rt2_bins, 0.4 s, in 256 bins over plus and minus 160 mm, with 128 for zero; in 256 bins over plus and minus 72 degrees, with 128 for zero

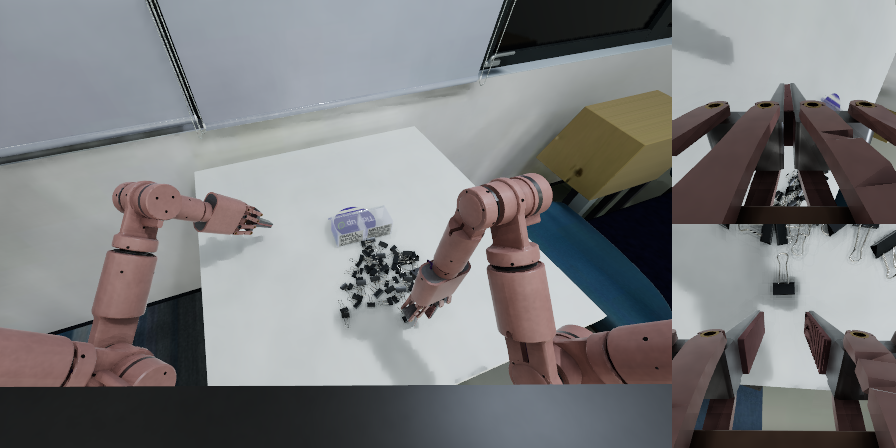R 319 -177 67, 0 0 -100, 41 -91 0, 35. L 570 187 82, 48 -46 -74, 53 -52 67, 0. Base. Camera 59 0 663, 66 0 -75, 0 -100 -1

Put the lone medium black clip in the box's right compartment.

0 128 128 124 128 128 128 149 128 128 124 128 128 128 255 128 128 128
